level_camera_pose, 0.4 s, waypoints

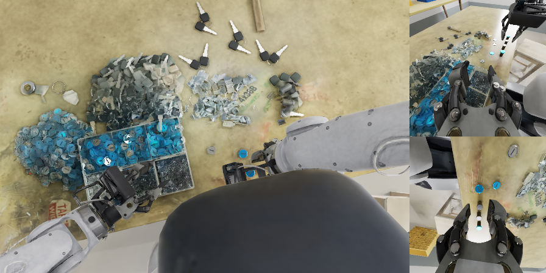R 137 835 69, -18 98 -5, -23 0 97, 38. L -101 784 53, 75 25 61, 63 0 -78, 38. Camera 920, 0 99 17, 100 0 0
R534709267482598495477500597038 L475696263575525561563500422038

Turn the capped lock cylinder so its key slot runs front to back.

R528710266498600499476501597038
